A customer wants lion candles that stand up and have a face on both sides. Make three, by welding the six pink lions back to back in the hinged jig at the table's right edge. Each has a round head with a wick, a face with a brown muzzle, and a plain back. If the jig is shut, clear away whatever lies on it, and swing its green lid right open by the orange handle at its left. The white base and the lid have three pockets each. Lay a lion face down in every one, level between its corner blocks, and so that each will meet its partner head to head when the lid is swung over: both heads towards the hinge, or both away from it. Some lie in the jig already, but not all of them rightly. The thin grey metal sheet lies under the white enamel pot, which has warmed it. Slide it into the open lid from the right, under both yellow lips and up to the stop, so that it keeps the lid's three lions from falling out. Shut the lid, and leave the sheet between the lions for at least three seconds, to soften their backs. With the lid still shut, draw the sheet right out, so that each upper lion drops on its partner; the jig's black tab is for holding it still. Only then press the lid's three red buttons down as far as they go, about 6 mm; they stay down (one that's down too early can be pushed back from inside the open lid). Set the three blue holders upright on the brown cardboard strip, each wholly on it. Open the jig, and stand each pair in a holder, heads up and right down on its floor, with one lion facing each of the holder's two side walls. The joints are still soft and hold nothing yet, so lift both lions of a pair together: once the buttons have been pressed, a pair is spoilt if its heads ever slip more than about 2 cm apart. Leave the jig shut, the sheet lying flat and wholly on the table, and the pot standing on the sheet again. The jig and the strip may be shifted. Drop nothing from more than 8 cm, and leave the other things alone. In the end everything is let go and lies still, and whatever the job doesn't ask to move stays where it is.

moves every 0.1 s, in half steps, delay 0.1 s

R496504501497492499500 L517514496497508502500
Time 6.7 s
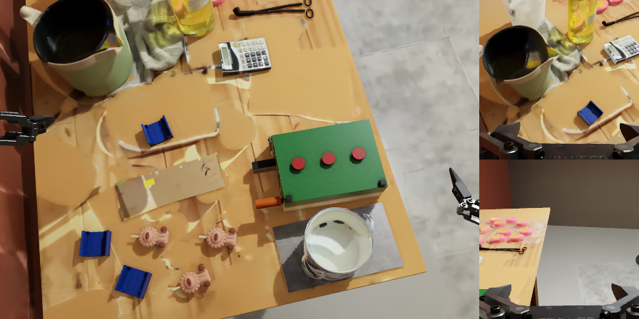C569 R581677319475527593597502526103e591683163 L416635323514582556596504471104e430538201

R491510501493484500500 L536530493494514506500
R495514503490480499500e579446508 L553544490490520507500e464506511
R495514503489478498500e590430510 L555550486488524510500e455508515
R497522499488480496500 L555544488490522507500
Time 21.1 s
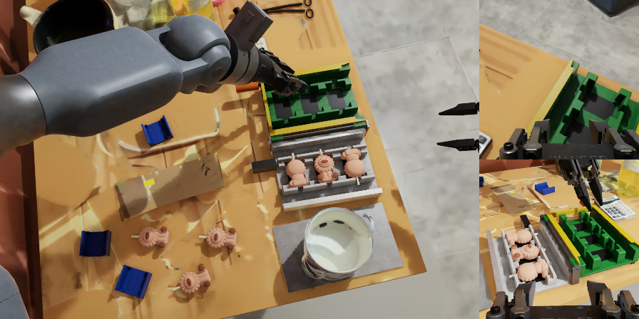C569 R571689335416552515517499599055e627603246 L519696367555577534564488424042e417594291

L555504457497472478500
L545506452495470482500
L543506446494472483500
L535508439486474493500
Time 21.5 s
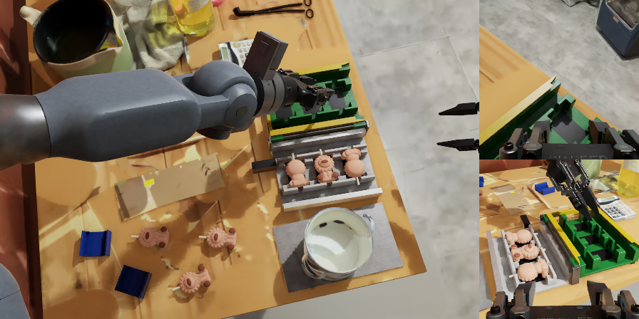C569 R571689335416552515517499599055e627603246 L529695361556569546577477440042e416597292

L525512436475474502500
L521504434474476505500
L511502436476474506500
L499508429474474507500
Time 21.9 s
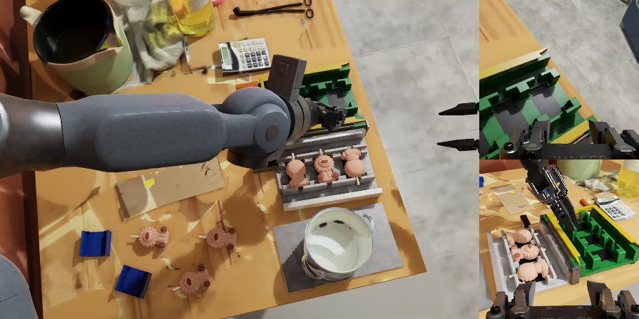C569 R571689335416552515517499599055e627603246 L531698349544579543588471464042e419598293

L494508425474476505500e494526506
L487510425474474505500e484542508
L487514425474476505500
L493508449485486503500
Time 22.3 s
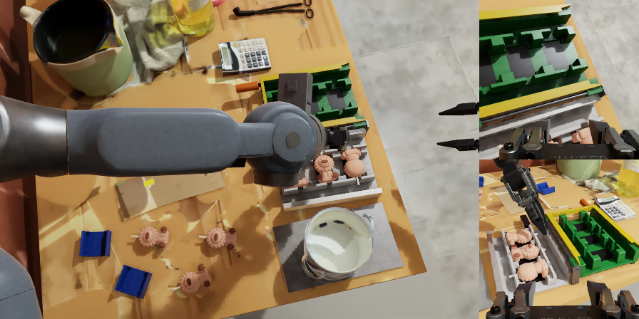C569 R571689335416552515517499599055e627603246 L528700335532588536595471487042e419604294

L494508458487488502500e481570508
L491510456485486503500e485576507
L496508457486488500500
L495506467490490499500
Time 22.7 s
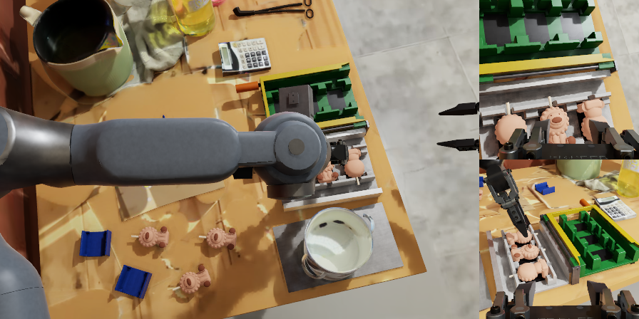C569 R571689335416552515517499599055e627603246 L526701327527591530596472499042e416616296

L496504476494494502500e496544501
L496506479494496502500e497548502
L499506479493494500500
L496504483496494501500
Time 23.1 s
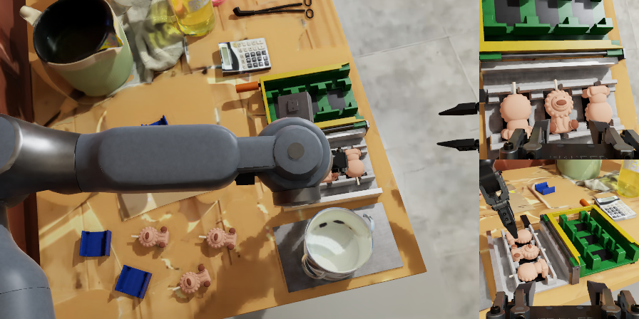C569 R571689335416552515517499599055e627603246 L525702324525593527596473505042e416624296

L499502484496496501500e499538498
L500504481496498501500e499546498
L501506480494498499500
L498502487
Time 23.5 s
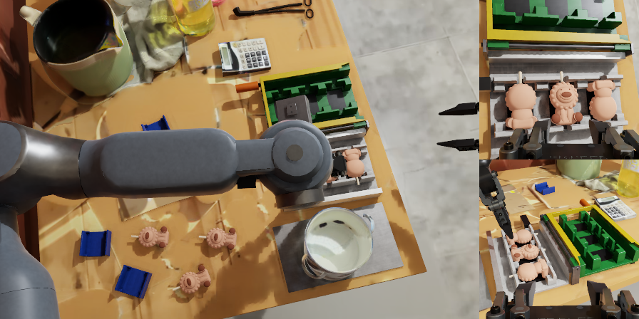C569 R571689335416552515517499599055e627603246 L524703322524594526596473509042e416629296

L500500493
L499502496e500510500
L499502496e502510499
hold
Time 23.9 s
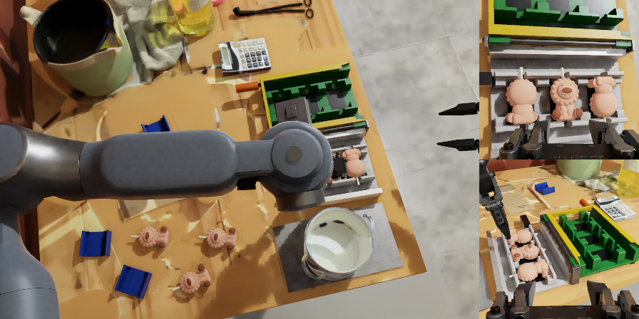C569 R571689335416552515517499599055e627603246 L524703321524594525596473510042e416630296

hold
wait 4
L503518505498494501500
L509536511498490501500
L512548511498490501500
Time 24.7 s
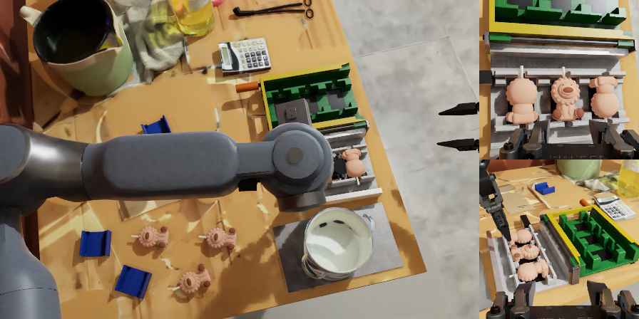C569 R571689335416552515517499599055e627603246 L525706321523594525596474513042e417632296

L513548513500492500500
L510540512
L508534509
R497498502507500496500 L503520505
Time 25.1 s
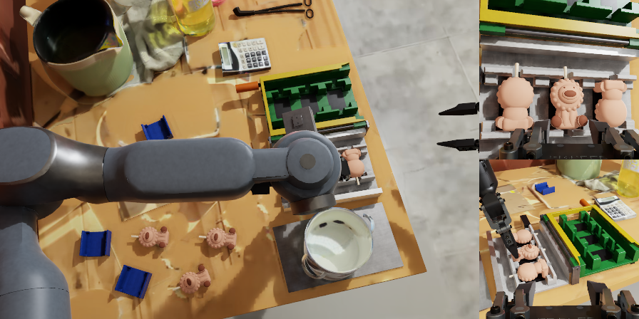C569 R571689335416552515517499599055e628602244 L527713323522594526595473516043e420635297

R491498504512502490500 L502514503
R485494503519504485500 L499514503498498501460
R482494502523504485500 L499514503498498501460
R477492501523504485500 L501512502499500498462
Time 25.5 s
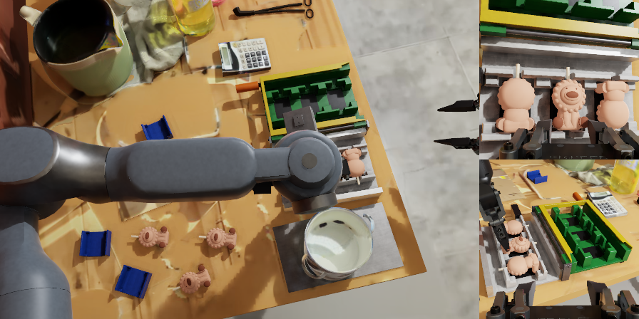C569 R570688337422558523518487597055e629601240 L527713323521594526595474516038e420636297

R477494501522504483500 L501510502500500500462
R475492502525502484500 L501510502500498500462
R477492501525502484500 L501510502
R476494499522504483500 L500484500
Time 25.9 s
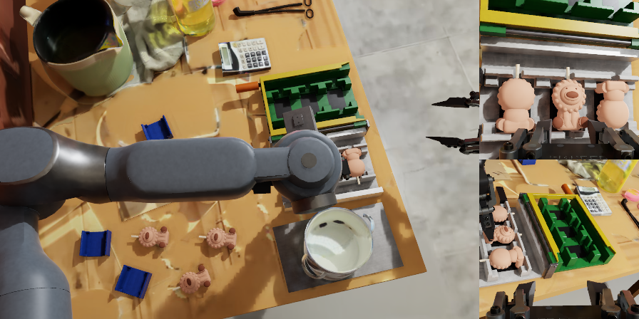C569 R567688339433563538518464592055e632602229 L527713323522594526595474516038e420635297

R474492500523504485500 L500458500
R474492500523502485500 L511438510501502494490
R477494501522504483500 L522432519504506488490
R475494502524504482500 L527456528505510478490
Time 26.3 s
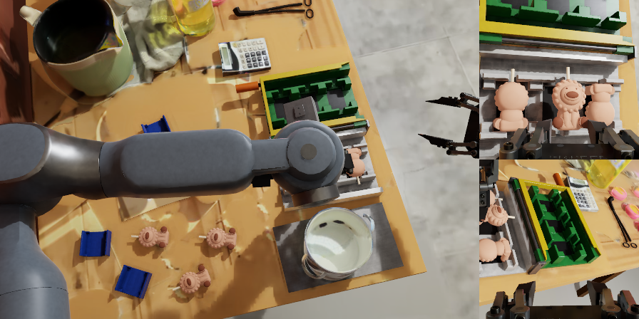C569 R564687341443564551515447583055e635606221 L529704325525593526594470514038e418634296

R474494500525502484500 L532476531508514468490
R474494500523502485500 L532496534507516467490
R477494501523504485500 L537500531507516467490e459540477
R477496501523502485500 L537500538507514467490
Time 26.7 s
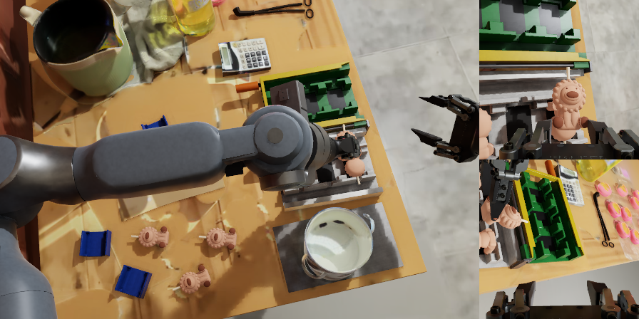C569 R561685342454561565509431571055e636610217 L537700332550582527585448500038e410638292

R476498499523500485500 L532502539507514467490
R476498499523494495500 L526498540507514467490
R475500497524486504500 L522496538507514467490e476492489
R487504502525484505500 L515492538507514467490e480476494
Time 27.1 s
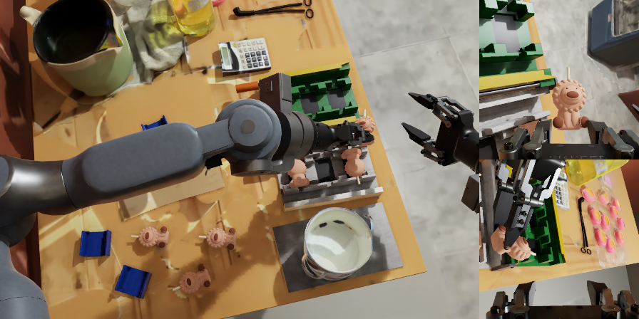C569 R556683343453549573502418557055e636612217 L545699338573564523568428487038e404644288

R492504503523486506500 L505490537509514470490
R492504503523486506500 L498486537505512468490
R491506504524484504500 L497486528500512467490e494492499
R491506504524486504500 L486480530497512466490e499478506
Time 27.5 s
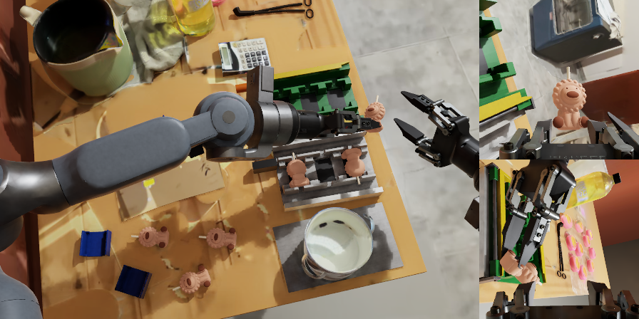C569 R553682344442533575500408540055e635612220 L547695342589543516546414478038e402644287

R492502505524486504500 L479474530496514469490
R489504505524484504500 L472470530496514469490
R490504507524484504500 L469470525495514467490e513494508
R492506505524484504500 L466466522495514467490e519486514
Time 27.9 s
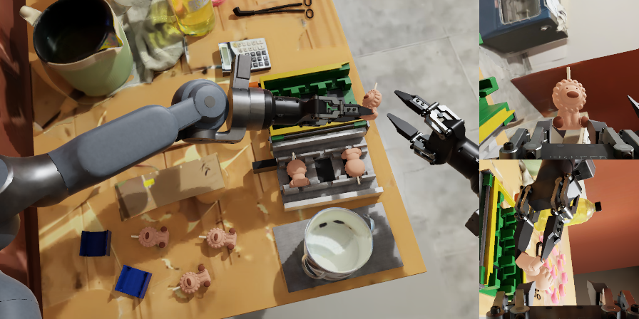C569 R550681345433516572500402522055e633609231 L542687345598519503519405477038e403643287

R492504505524486504500 L461466521496514469490
R493504507522486505500 L462466522498510471490
R492502505519488504500 L470476520498508475490e530496516
R496504505516492502500 L478478514499508479490e536482522
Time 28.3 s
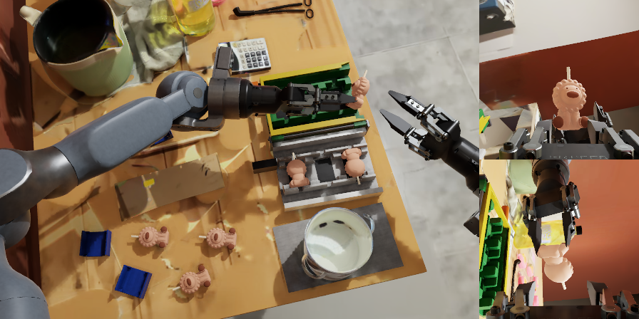C569 R547680346425502566503400505055e630610242 L535680347600496493495402479038e407644290

R499504503507496500500 L487490513500504493490
R498502504510494501500 L487490513500502493490
R492496503516490502500 L490484507500504488490
R493500504516490502500 L490488507498504489490e533482517
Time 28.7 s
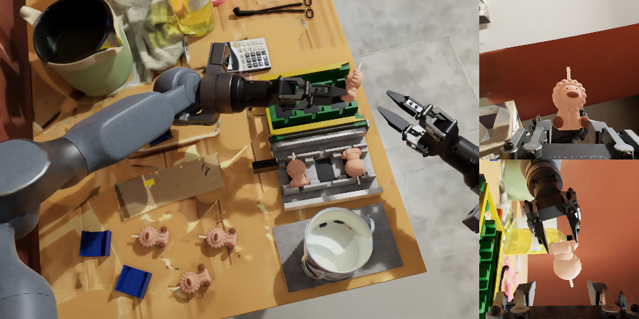C569 R546680346422495562504400497055e628613248 L533677348599488489486403480038e411642292

R498502504510494501500 L493492507500502493490e531468518
R496502505513494501500 L497498507
R491496504519490504500 L499496506
R492500505517490504500 L501496504
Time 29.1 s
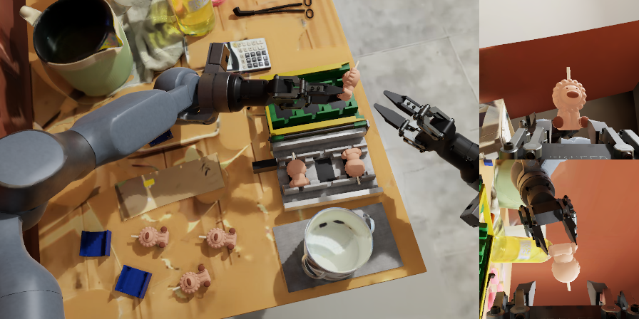C569 R544679347418487556507401486055e625616255 L532677348598485488483403480038e415639294

R496502505516492502500 L501494504e519474511
R495500503516490502500e493536514 L502494503e520468513
R495502503510494501500e499526503 L503498501
R503500505
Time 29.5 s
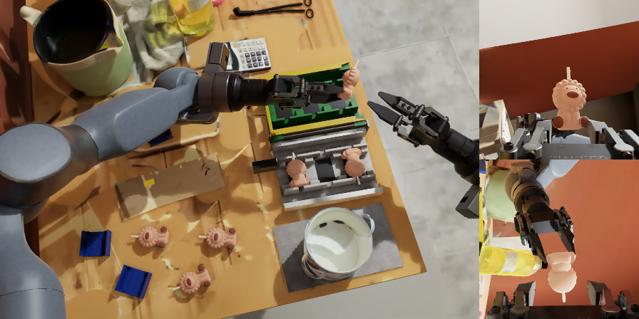C569 R543679347415481549509403478055e622621259 L532676349598485488483403480038e417636295

L501496502
L501496502
L501496502
L501496502
L501496502
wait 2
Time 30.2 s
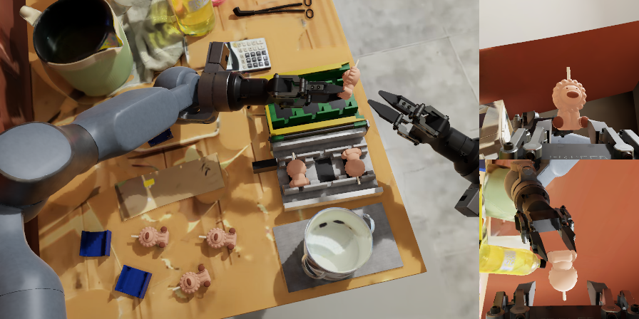C569 R543679347415480549509403477055e622622259 L532676349598485488483404480038e417636296

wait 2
R484494513500506500500
R468488523502514499500
R451480527504516499500
R445478529506516501500 Le510488505
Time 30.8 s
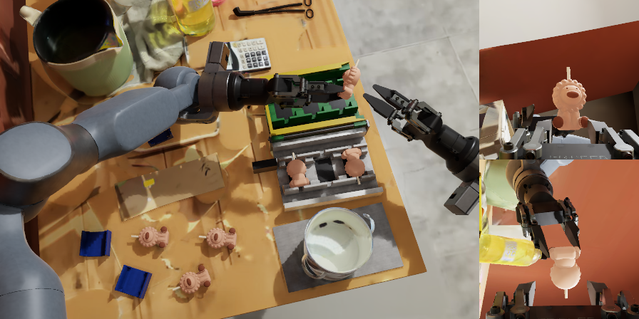C569 R540678351419480555506403475055e622622259 L532676349598485488483404480038e417635296

R450484525501508502500e493508512 Le513486506
R459490517e492508513
R480496510
R491498504
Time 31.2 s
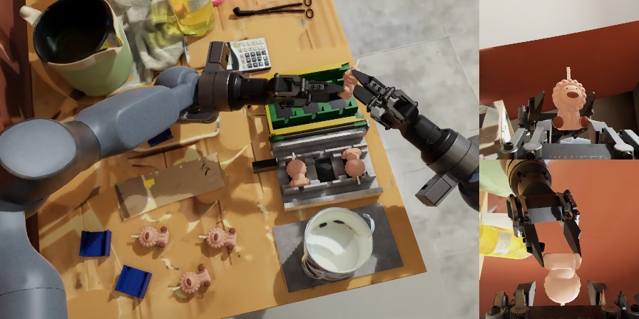C569 R532675356422479559505404473055e621623261 L532676349598485488483404480038e419634296

R498500501500500500460
R498500501500500500460
R498502501500500500460
R498502501500500500466
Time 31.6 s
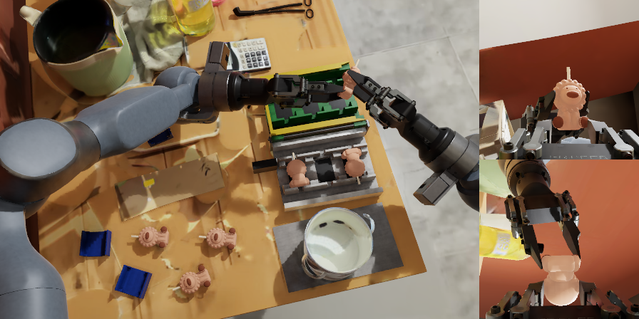C569 R531675356422479559506404473035e621623262 L532676349598485488483404480038e419634296

R498502501500500500466
R498502501499500498466
hold
hold
hold
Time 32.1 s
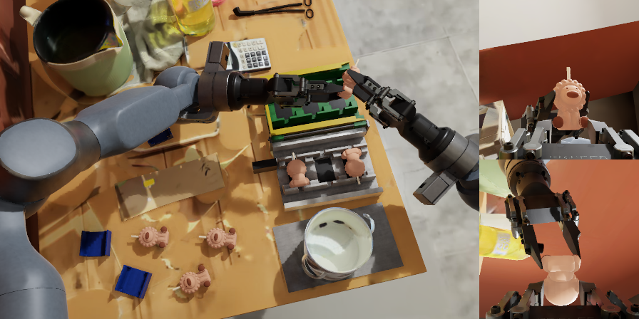C569 R531675356422479559505404473035e621622262 L532676349598485488483404480038e419634296

hold
L500502500500502500519
L500502500500502500519
L502500499498500501517
L499504498498500501506
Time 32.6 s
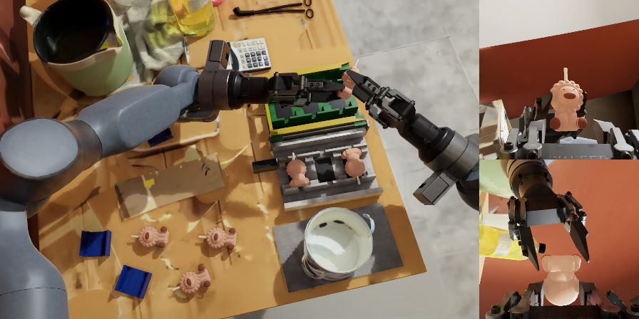C569 R531675356422480559505404473035e621622262 L532676349598485488483404480055e419634296

hold
hold
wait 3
R512500500501498497490 L473506503
R526500500498498494490 L447510506
